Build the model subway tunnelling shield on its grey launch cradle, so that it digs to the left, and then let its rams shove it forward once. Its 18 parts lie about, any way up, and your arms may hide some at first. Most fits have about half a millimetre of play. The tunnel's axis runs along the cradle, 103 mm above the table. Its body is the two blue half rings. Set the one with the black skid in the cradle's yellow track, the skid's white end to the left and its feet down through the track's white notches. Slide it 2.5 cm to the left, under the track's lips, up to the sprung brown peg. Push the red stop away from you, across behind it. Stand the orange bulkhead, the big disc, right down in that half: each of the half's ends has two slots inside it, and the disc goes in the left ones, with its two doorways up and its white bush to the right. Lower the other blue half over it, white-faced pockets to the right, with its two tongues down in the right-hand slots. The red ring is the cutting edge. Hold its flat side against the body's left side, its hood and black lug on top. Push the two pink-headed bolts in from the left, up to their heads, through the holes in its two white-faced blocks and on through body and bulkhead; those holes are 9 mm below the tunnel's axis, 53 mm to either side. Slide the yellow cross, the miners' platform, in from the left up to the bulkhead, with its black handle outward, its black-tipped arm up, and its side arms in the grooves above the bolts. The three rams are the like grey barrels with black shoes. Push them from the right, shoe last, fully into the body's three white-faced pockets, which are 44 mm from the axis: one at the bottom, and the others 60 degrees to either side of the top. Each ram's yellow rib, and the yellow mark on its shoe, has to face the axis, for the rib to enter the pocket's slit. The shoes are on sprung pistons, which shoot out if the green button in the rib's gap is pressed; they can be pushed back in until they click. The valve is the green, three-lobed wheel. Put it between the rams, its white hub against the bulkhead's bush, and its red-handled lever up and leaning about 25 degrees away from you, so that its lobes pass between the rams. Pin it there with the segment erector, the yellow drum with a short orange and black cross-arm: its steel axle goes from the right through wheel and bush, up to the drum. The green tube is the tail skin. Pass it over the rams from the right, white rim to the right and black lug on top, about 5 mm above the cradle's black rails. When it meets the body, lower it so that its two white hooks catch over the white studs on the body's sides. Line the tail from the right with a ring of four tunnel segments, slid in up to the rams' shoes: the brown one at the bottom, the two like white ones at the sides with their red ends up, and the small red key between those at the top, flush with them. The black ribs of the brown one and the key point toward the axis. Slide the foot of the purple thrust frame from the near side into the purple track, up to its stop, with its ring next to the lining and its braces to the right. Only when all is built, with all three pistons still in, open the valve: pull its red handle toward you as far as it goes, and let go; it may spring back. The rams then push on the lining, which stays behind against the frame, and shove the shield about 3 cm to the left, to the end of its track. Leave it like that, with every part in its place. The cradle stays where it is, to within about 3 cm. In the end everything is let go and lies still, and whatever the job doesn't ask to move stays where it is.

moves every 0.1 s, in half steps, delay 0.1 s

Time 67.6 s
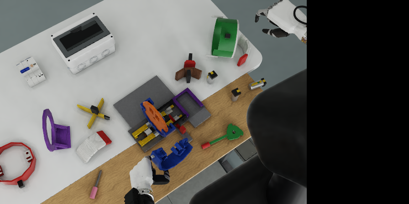C565 R584728419437577495430445545030e659685338 L504775320578541548441519579016e471716223

L498448524495478444490
L494450527495476444490
L496452528493478443490
L499452530494478442490
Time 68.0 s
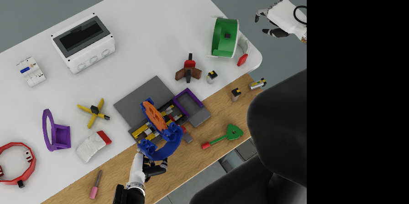C565 R584728419437577495430445545030e659685338 L505766324579510560443548567016e471715223

L499458530492478441490
L500460528492480441490
L500460528492482441490e501506514
L502460529492482441490e497504517
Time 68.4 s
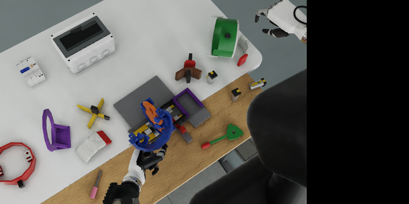C565 R584728419437577495429445545030e659685338 L507757330567481572461573556016e473718224

L494458531493484443490
L494456531494484442490
L499454531495484440490
L497454530496484438490e500504516
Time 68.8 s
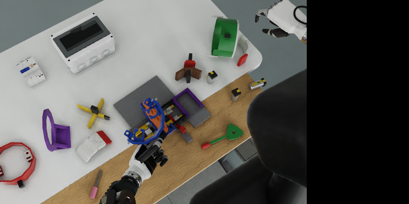C565 R584728419437577495429445545030e659685338 L508747335545461580490587548016e475719227

L495456529493484439490e491500516
L482458531490484444490
L487460532491484442490
L496462532493484439490
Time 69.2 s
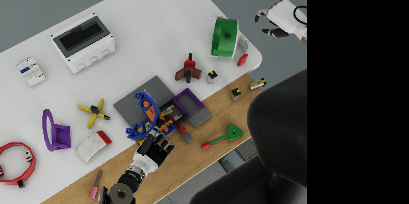C565 R584728419437577495430445545030e659685338 L508737341515452587524587544016e476721230

L500466532491484438490e511510518
L501468531491486438490e505506519
L496472532493486443490
L499472534495484440490
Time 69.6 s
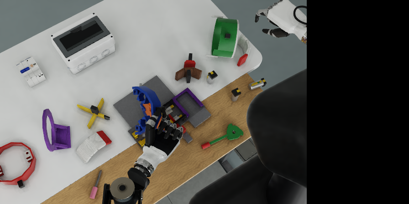C565 R584728419437577495430445545030e659685338 L508728348485458589555571543016e480724233

L506474533497482436490
L507478532497480436490e541514521
L508486530495482440490e532510520
L500492528495482447490
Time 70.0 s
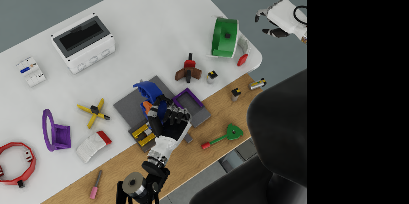C565 R584728419437577495430445545030e659685338 L509722355457475587576543549016e490728237

L501496523498482451490
L503504520497484452490e536506518
L500514516496486459490e515502515
L499518513495488468490
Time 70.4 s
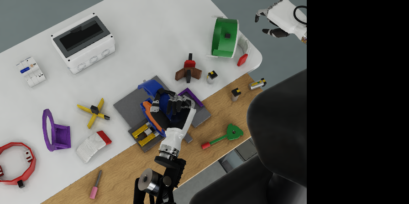C565 R584728419437577495430445545030e659685338 L508721360442495581580517558016e498729240

L499526511497490477490
L499532506498492483490e490500513
L498520503498496492490
L496506503
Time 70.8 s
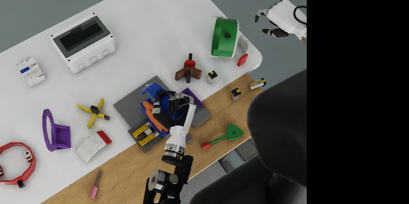C565 R584728419437577495430445545030e659685338 L507726361437507577578506563016e498729242

hold
hold
hold
L497508498
L497520498
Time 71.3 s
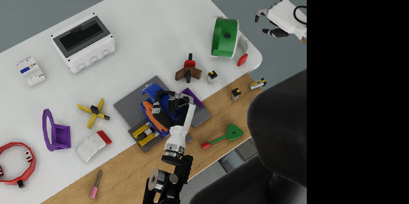C565 R584728419437577495430445545030e659685338 L507726362437507577578506563016e497729242

L495526497e473496508
L497526498e466496511
L491522500
L494524499
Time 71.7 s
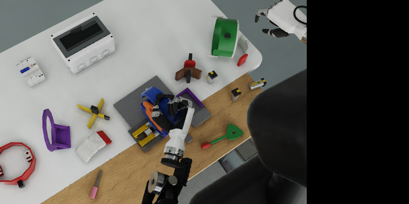C565 R584728419437577495430445545030e659685338 L507731361437508577578506563016e494729244

L498524499502500501490
L498524499e473494515
L500522500e469494519
L490520501
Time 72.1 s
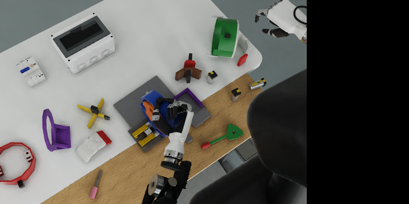C565 R584728419437577495430445545030e659685338 L507736360437508577578505563016e492728245

L496516500
L500512500
L502508501e481494513
L502506501e478494515
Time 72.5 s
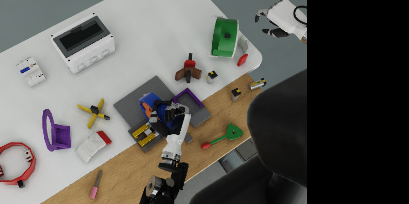C565 R584728419437577495430445545030e659685338 L506740360437507577577506563016e490728247

L495506502
L497508501
L500504500
L500500500
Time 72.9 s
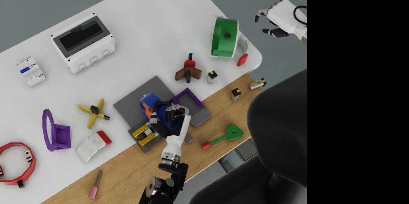C565 R584728419437577495430445545030e659685338 L506741360437507577578506563016e487727249

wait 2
L500502500
L498506499502500501490
L498508499
L498510499
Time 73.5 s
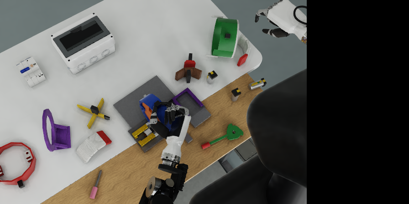C565 R584728419437577495430445545030e659685338 L506742360437506578578505563016e487727249

L497510498501500498490e488496514
L496510500e485494515
L495504502
hold
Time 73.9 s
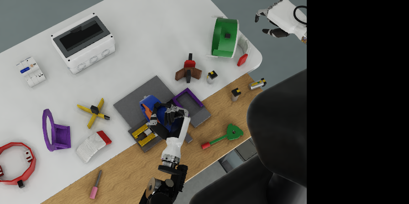C565 R584728419437577495430445545030e659685338 L505744360437506578578504563016e486727251

hold
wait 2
L497500501500500500521
L497502501500500500521
L500502500500500500515
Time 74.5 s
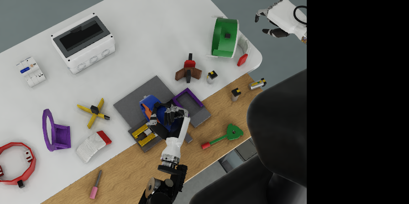C565 R584728419437577495430445545030e659685338 L505744360437506578578504563021e486727251

hold
hold
hold
L515488485
L526478471
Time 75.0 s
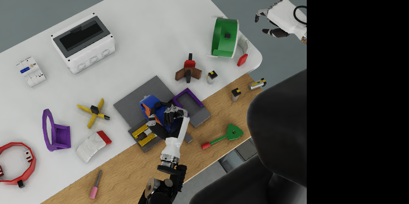C565 R584728419437577495430445545030e659685338 L505743360437506578578504563027e485726250

L517472457501508507500
L503470454500516516500
L472476464498528533500
L451482477495536545500
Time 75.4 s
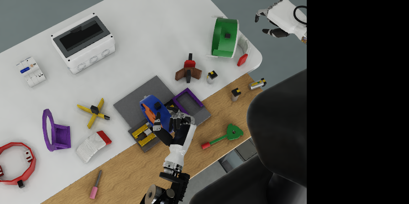C565 R584728419437577495430445545030e659685338 L509737352445501583583510555027e479724244

L431486484492538555500
L431488484490538559500
L423494482487534559500
L421496481485532560500
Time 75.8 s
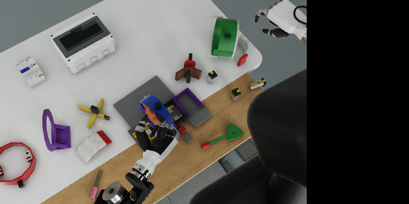C565 R584728419437577495430445545030e659685338 L500737347471491595585543530027e459710242

L418502479484528562500
L415504480483526564500
L415512480484524565500
L416512483487524564500
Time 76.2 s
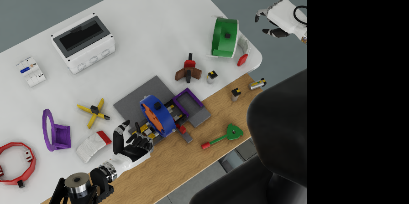C565 R584728419437577495430445545030e659685338 L486741342495497600562578505027e447693242

L420520483491524561500
L421520486493526562500
L423524482492530560500
L425520483493532558500
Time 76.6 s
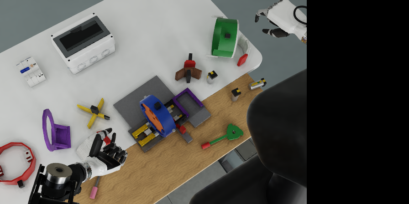C565 R584728419437577495429445545030e659685338 L471748336515507599522597490027e443682245

L423518482491532557500
L424516480490532559500e492448530
L421514481488532558500e496446532
L416504490490532559500
